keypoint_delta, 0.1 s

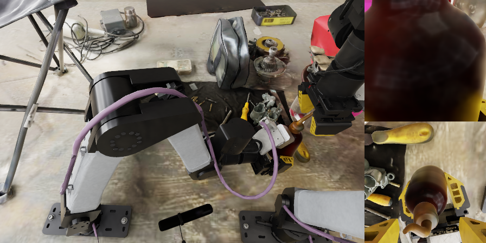R 272 340 263, 3 100 0, -1 0 -100, 51. L 257 466 262, 96 20 20, 20 1 -98, 62. Camera 533, -1 80 60, 100 1 0

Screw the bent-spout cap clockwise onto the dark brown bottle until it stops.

R495509502474502499510499494 L504491499494492534512494454
